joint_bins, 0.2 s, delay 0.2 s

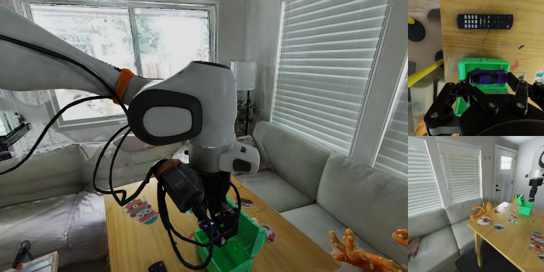R joints 1 -4 -22 -120 -2 117 -21, 492 -197 122, -2 -2 -100, -1 100 -2, 76. Camera 315 -482 480, 46 81 -37, 86 -50 -2

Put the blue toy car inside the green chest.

128 127 128 127 127 129 129 105
